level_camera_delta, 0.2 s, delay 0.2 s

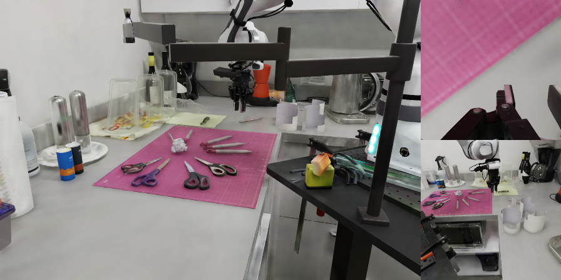R 123 322 1328, -1 100 2, -59 -2 81, 36. Camera 413, 0 33 95, 100 0 0

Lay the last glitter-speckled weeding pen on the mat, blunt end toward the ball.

R556504613498503498501
